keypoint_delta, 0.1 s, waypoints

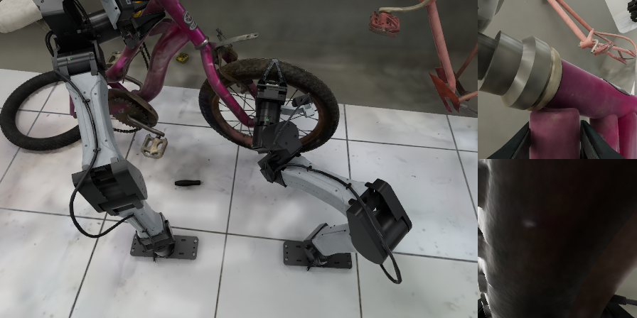R 81 493 520, 14 -40 91, 4 92 39, 57. L -180 375 582, 87 -4 49, 43 54 -73, 33. Camera 918, 0 87 49, 100 0 0

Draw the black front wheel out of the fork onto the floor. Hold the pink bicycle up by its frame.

R500526504500550525499477488 L499487492479476540504509490
